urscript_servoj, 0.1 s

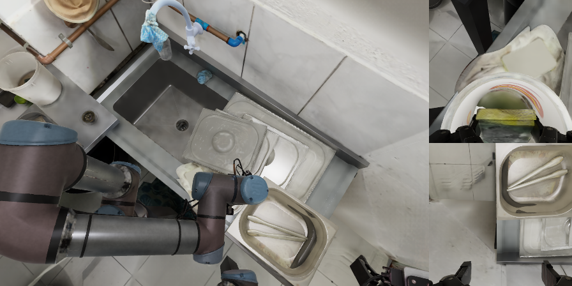R joints 46 -128 110 -94 -71 -40, 372 -342 429, 49 -1 -87, 0 100 -1, 88. L joints 33 -89 120 -108 -90 0, 315 41 114, -13 18 -98, 83 55 -1, 64. Camera 251 37 998, 23 18 -96, 61 -79 0
servoj([0.7955, -2.2283, 1.9263, -1.6482, -1.2309, -0.6994]) # right
rq_move(0) # right
servoj([0.5770, -1.5614, 2.0988, -1.8807, -1.5789, -0.0012]) # left
rq_move(68) # left

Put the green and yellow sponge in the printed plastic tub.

servoj([0.5777, -1.5069, 2.1041, -1.8951, -1.5757, -0.0203]) # left
rq_move(186) # left
